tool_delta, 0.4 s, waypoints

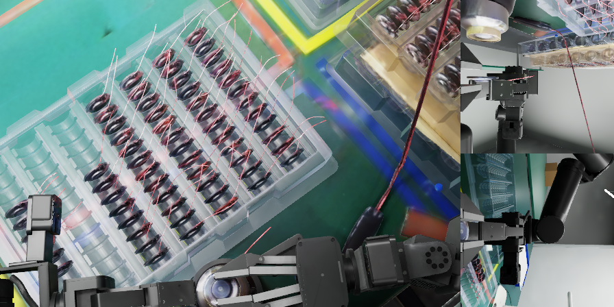R -2 722 43, -99 3 -12, -12 -1 99, 21. L -54 739 37, 99 0 12, 0 -100 0, 17. Camera 884, 0 97 26, 100 0 0

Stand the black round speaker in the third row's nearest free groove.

R501500499500500500479 L499501519500500500499
